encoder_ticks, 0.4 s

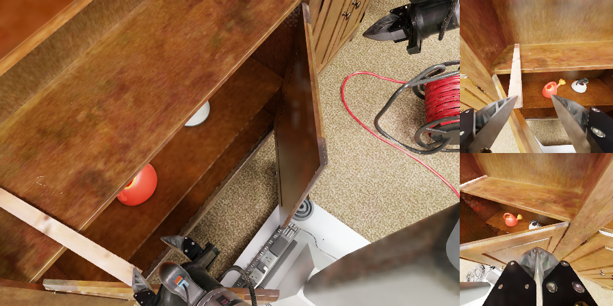R joints 79 -30 -159 -121 78 -43 1, 272 -374 69, 70 31 -65, 41 -91 0, 0. L joints 95 -11 -26 -135 -54 -14 59, 331 230 44, 85 0 -53, -3 -100 -3, 62. Camera 179 217 702, 24 -30 -92, -79 -62 0
2952,1708,243,672,2931,1562,2056,0,3126,1923,1751,508,1434,1884,2720,62

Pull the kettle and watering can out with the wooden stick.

2952,1708,243,672,2931,1562,2056,0,3127,1936,1739,493,1393,1852,2766,61
